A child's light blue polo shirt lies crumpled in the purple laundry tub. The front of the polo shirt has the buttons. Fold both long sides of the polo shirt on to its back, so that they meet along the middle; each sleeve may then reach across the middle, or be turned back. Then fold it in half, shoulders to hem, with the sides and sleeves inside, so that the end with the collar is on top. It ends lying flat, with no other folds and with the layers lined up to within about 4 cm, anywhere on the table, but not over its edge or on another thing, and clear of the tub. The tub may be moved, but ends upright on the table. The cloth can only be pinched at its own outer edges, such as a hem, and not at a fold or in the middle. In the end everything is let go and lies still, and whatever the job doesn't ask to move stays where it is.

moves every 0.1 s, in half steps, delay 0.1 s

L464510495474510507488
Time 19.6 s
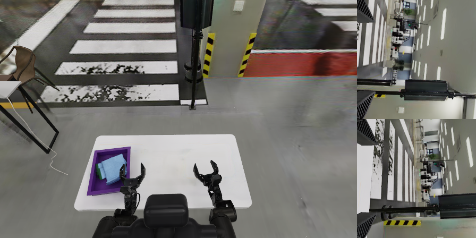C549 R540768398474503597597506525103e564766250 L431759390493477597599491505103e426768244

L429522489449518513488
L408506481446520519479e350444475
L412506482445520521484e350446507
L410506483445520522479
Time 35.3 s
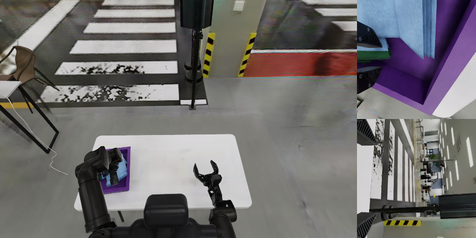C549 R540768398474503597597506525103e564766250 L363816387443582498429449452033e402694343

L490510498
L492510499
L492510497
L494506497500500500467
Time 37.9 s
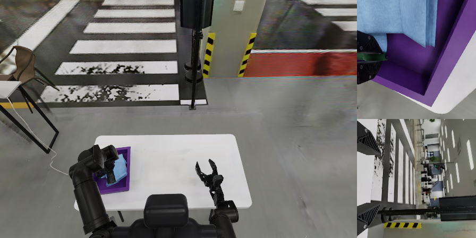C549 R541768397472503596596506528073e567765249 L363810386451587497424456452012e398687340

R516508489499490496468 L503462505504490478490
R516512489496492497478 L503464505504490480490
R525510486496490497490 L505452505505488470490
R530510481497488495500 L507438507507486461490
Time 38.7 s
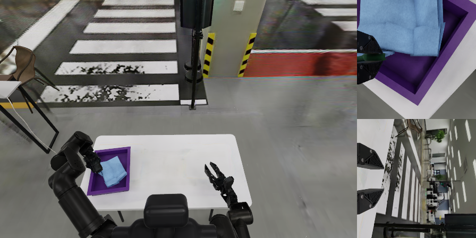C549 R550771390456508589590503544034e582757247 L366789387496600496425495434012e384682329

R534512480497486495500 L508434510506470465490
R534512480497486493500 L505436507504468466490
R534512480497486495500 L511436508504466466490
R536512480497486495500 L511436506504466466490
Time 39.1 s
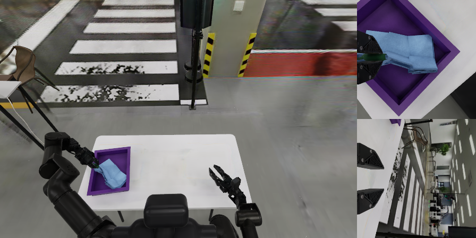C549 R556774385445511583583502555034e588753247 L369773388526596503448517417012e377687323

R536512480497488495500 L519432508502466466490
R536512480497486495500 L523430510500464467490
R537512478497484493500 L528424511498466467490
R540512479497484493500 L530420512496466469490
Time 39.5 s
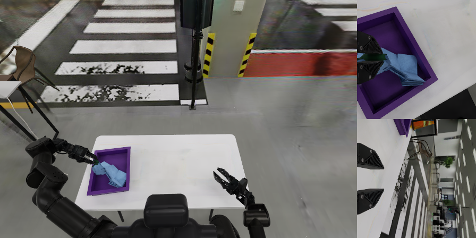C549 R562776381437514577577501563034e592750248 L372761390544589511473525407012e371685315

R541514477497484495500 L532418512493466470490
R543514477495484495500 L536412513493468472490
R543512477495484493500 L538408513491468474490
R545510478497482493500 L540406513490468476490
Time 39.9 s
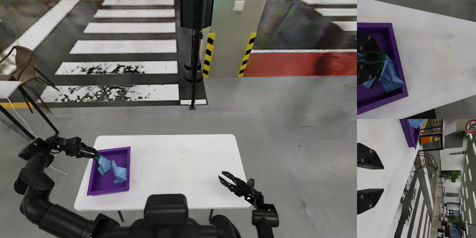C549 R569778375428519567568500573034e597747251 L378744392558579519503522402012e368677306

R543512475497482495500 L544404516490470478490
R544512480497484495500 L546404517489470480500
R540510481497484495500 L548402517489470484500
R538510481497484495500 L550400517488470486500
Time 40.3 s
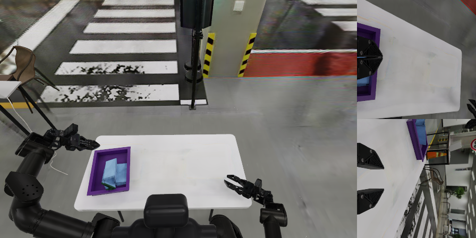C549 R577781370421523556558500582034e601744256 L386726395565571528530510405000e369668298

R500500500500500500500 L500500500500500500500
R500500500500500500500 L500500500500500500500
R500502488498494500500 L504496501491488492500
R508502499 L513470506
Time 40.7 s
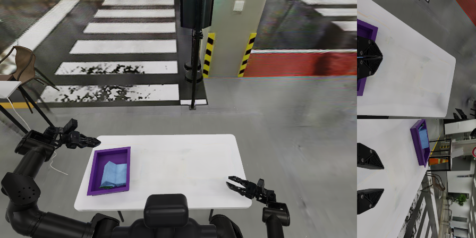C549 R579781368418524552554500584034e602743258 L389720396565569530538504408000e370665296

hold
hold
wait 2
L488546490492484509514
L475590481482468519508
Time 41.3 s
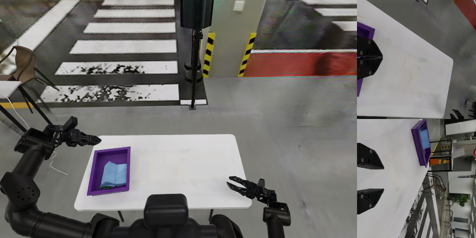C549 R580782368418525552554500584034e603743258 L389720397564570532541504409001e370663295

L475606469476464520511
L475602471478464520507
L475604469478462520512
L475604469476462520509
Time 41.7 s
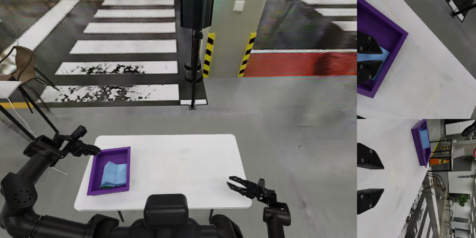C549 R580782368418525552554500584034e603743258 L383741392543583535565499424012e372660292

L475604469476464520513
L477606471476464520509
L477606471476464520512
L477606471476464520509
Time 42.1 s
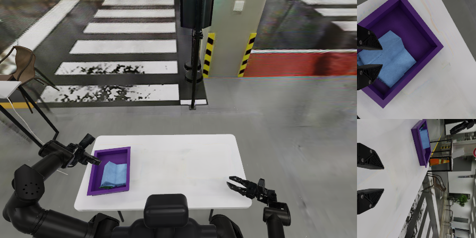C549 R580782368418525552554500584034e603743258 L377763387520593530584499446026e374658297

L487564481486480512506
L499518496
L499498506
L499498504
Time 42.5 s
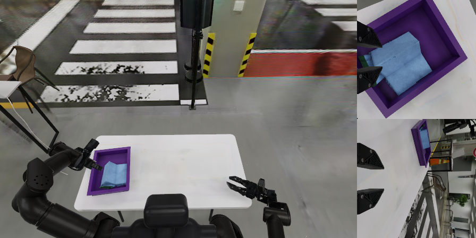C549 R580782368418525552554500584034e603743258 L375773383510597523590501457033e376661305

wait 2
L521528498496524501500
L540558491487546502500
L554574485483554503500
L551574487485554505500
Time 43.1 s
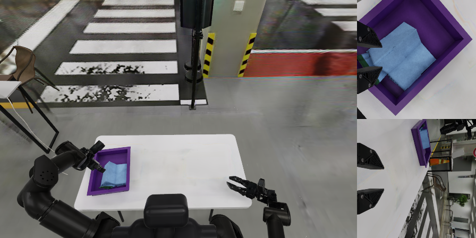C549 R580782368418525552554500584034e603743258 L380780383513598516579500438033e377663310

L553572487483554503500
L552574485483552503500
L549574487485552503500
L552574485483554503500
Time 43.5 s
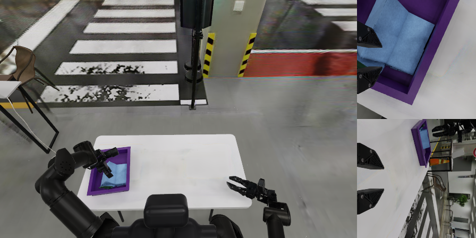C549 R580782368418525552554500584034e603743258 L390795381513599500549493413033e384670323

L551572487483554505500
L551574487483554505500
L530544491489530502500
L509516496498508500500
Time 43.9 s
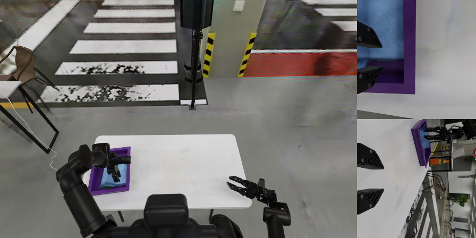C549 R580782368418525552554500584034e603743258 L400809378507599485515484402033e392679334

hold
hold
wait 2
L500506498
L500512498500498500500
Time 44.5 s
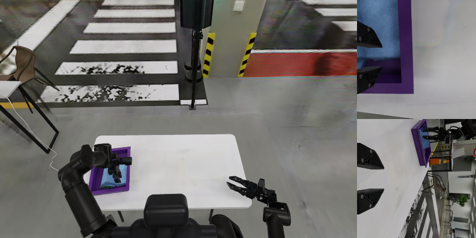C549 R580782368418525552554500584034e603743258 L400810378506599485513484402033e393680335

L501514496
L500514498
L500514500
L500514500
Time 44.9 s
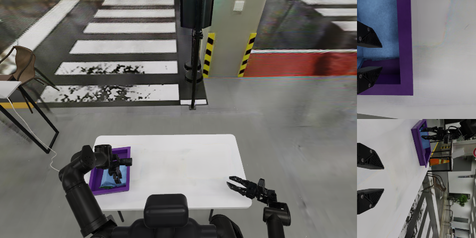C549 R580782368418525552554500584034e603743258 L400812378506599484513484402033e393682336

L502514500
L502516498
L502514498
L504512499
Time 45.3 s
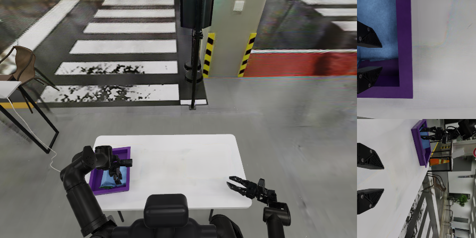C549 R580782368418525552554500584034e603743258 L400815377506599484514484402033e393684337

L504512501
L502512500
L502512500
L504512501
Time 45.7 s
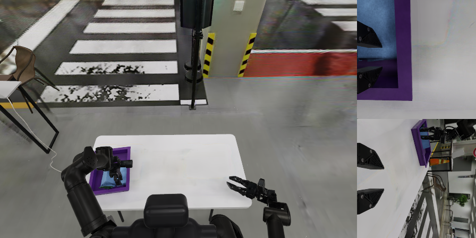C549 R580782368418525552554500584034e603743258 L400818377507599484514484402033e393686337

L504512499
L504506501500500500467
L502502500500500500467
L502500502500500500477
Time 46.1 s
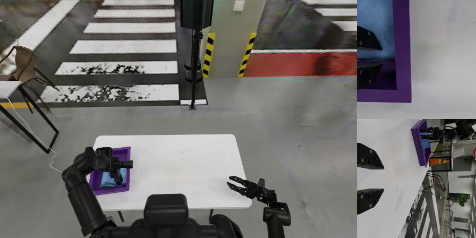C549 R580782368418525552554500584034e603743258 L401819377506599484514484402017e393687337

L502500500500500500488
L502500500500500500488
L502500500500500500488
L502494500
L502488500
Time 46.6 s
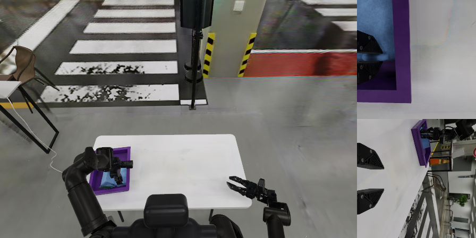C549 R580782368418525552554500584034e603743258 L401819377506599484514484402012e393687337

L500484500
L498484500
L496486499
L496486499
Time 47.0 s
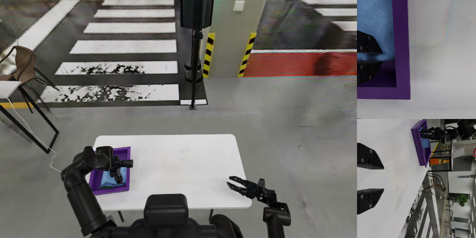C549 R580782368418525552554500584034e603743258 L401816377507599485514484402012e393685337

L496486497
L496492497
L496498497
L496500497
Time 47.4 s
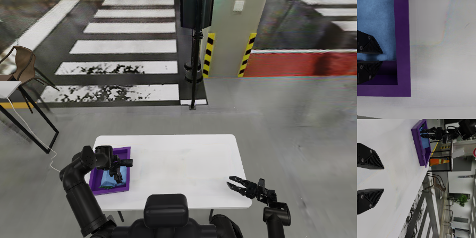C549 R580782368418525552554500584034e603743258 L401814377507599485514484402012e393683336

hold
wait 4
R502500498 L502476500496500491490
R505500497500498500500 L504452501493498484490
R505502497 L502442513499494484490
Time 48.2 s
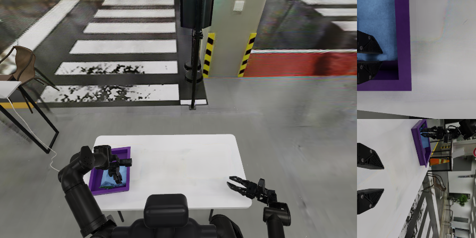C549 R580782368418525552554500584034e603743259 L401811376511598481513480403012e391682335

R505502497500498498500 L506444513503494482490
R503502496 L508444510504492480490
R503502496500496500500 L513442508506492481490
R505502495 L516420511505492472490
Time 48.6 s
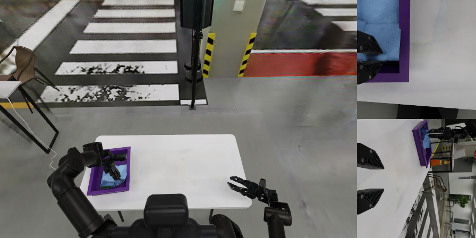C549 R581782367418525551553500585034e603743259 L402800377524596483516479403012e384679328

R507502495500496500500 L518400511500492465490
R507504493500494498500 L516390521505488464490
R509504496 L520386524509486463490
R507504493498496498500 L522386522509486463490
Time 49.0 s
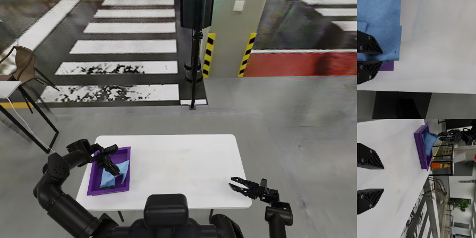C549 R583782366416526548550499587034e604743261 L406777379550586487517476405012e375676317

R507504493 L524386525509486463490
R507504493498496500500 L528386527510488465490
R507504493500494500500 L528388527510488469490
R507502495 L532388526507488473490
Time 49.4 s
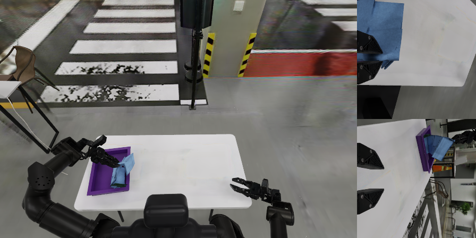C549 R584783365415527546548500588034e604743262 L410757383569572496520476405012e370676308

R509502496500496498500 L536390525507488475490
R507502495 L538390527506490477490
R507502497498496498500 L540392528506490481490
R505504495 L541394530505490485490
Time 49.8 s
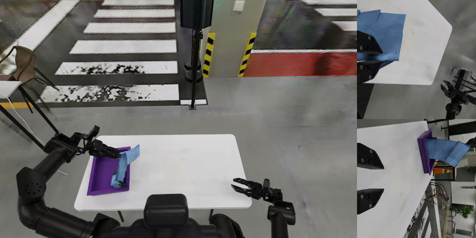C549 R586783364414528544545499589034e605742264 L418733388581558506525474407012e369673303

R505504495 L545396531504490487490
R503504494500498500500 L549404533503490492490
R501504496 L553412534501492494490
R501502496500496500500 L558420537501492496490
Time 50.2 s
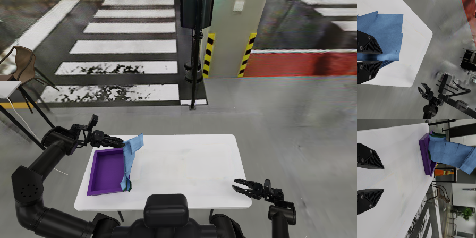C549 R587783364414528543544499590034e605742265 L426716394585552512529473408012e371668303

R501502496 L560430541502490498490
L565442544502492500490
R500502498 L569448547502494500490
L575462548500494500490
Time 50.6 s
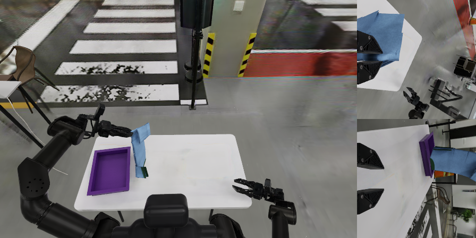C549 R588784364414528542543499590034e605742266 L441701403584551518535473410012e379660309

Re508488499 L577472549500494500490
Re508488499 L562480540
R501504496 L545482531502498500490
L539490530
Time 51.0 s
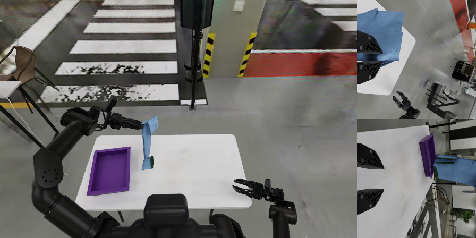C549 R588784363413528541543499590034e606741266 L452697411584551520538473411012e387656315

L546496529500498498490
L549502531
L549504531
L531502520
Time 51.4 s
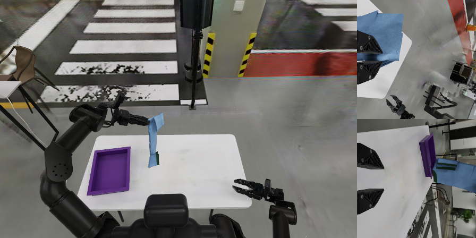C549 R588784363413528541543499590034e606741266 L461697417584550522539473412012e392656320

L511500506
L502496502
L504496503
L504496503
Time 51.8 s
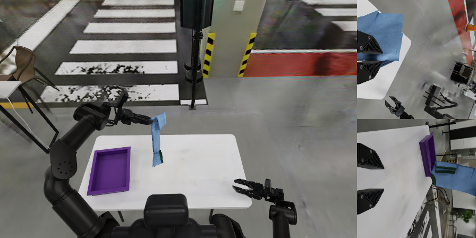C549 R588784363413528541543499590034e606741266 L463697418583551522539473412012e395656323

L504496501
hold
hold
hold
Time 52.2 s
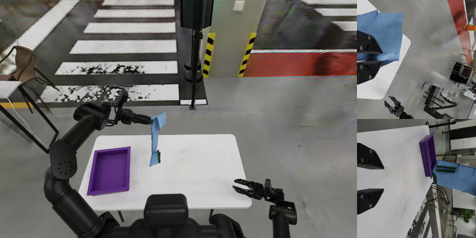C549 R588784363413528541543499590034e606741266 L463697418584550522539473412012e395656323

hold
hold
hold
hold
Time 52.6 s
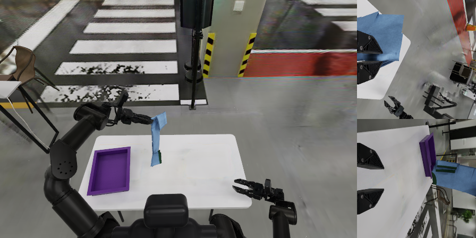C549 R588784363413528541543499590034e606741266 L463697418584550522539473412012e395656323

hold
hold
hold
hold
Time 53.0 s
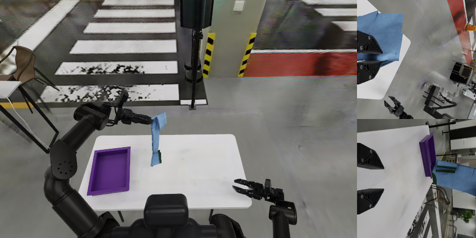C549 R588784363413528541543499590034e606741266 L463697418584550522539473412012e395656323

hold
hold
hold
hold
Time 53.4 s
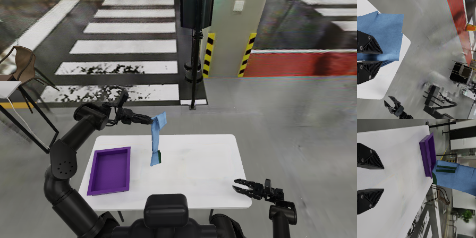C549 R588784363413528541543499590034e606741266 L463697418584550522539473412012e395656323

hold
hold
hold
hold
hold
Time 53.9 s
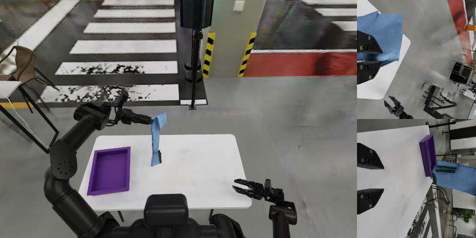C549 R588784363413528541543499590034e606741266 L463697418584550522539473412012e395656323

hold
hold
hold
hold
hold
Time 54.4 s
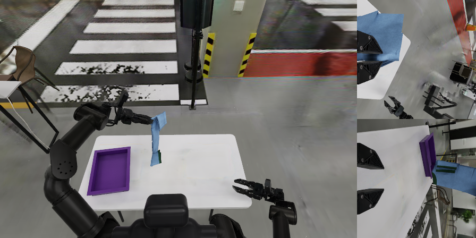C549 R588784363413528541543499590034e606741266 L463697418584550522539473412012e395656323

hold
hold
hold
hold
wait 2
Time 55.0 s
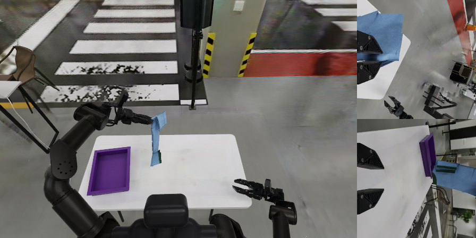C549 R588784363413528541543499590034e606741266 L463697418584550522539473412012e395656322

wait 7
L518508489
L537516476
L545518466
L543516465
L547516464
